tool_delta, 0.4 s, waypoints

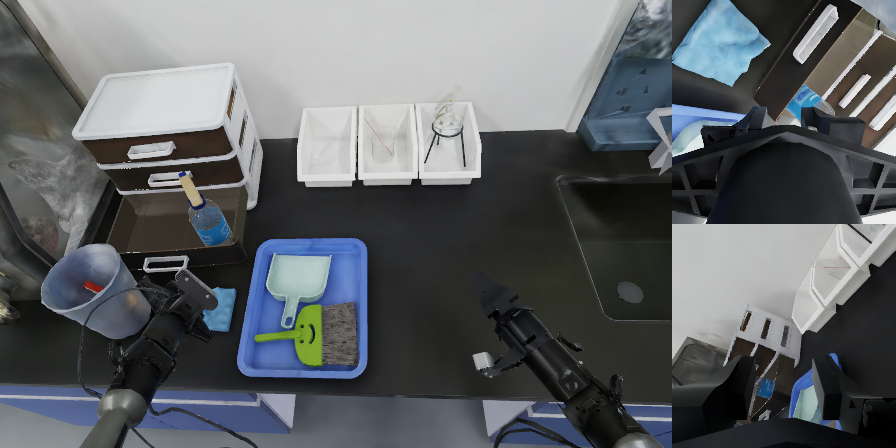R 187 620 313, -45 7 89, 40 91 13, 44. L -353 696 361, -12 56 82, -61 -69 38, 34. Camera 852, -7 81 59, 100 9 0

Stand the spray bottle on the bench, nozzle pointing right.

R500500500500500500501 L474521517491512458499
